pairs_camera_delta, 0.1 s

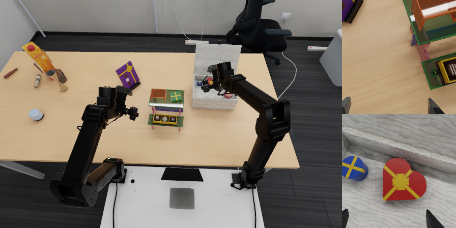R 227 -158 1002, -13 -13 98, 97 -20 10, 71. L -200 -26 852, 24 -13 96, 93 30 -19, 70. Camera 905, -2 -51 -86

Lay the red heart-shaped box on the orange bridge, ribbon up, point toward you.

R: position x=+5 y=-6 z=+1 rotation rx=+2.0 ry=-1.6 rz=-0.7 grip=+1 | L: rotation rx=-0.1 ry=+0.0 rz=-0.1 grip=+1
